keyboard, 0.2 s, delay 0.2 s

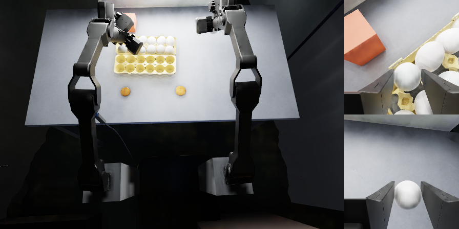R 183 753 654, -10 79 61, 99 0 16, 32. L -181 785 608, 35 79 51, 77 8 -64, 32. Camera 841, 0 95 30, 100 0 0

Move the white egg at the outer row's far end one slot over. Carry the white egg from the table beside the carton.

R> r11 s1 i1 x4 L> r2 w1 z15
